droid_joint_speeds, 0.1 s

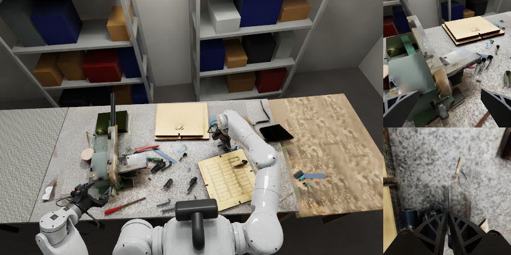R joints -3 -68 -25 -45 20 9 70, 557 -200 23, 0 0 -100, 98 21 0, 2. L joints 130 -62 -167 -128 -15 48 -82, 258 423 232, 76 -28 -59, -38 -93 -4, 90. Camera -91 5 1204, 55 -1 -83, -5 -100 -3

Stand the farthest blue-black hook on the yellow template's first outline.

[0.08, 0.06, 0.00, -0.13, 0.00, 0.06, 0.04, 1.00, 0.00, 0.00, 0.00, 0.00, 0.00, 0.00, 0.00, 0.00]
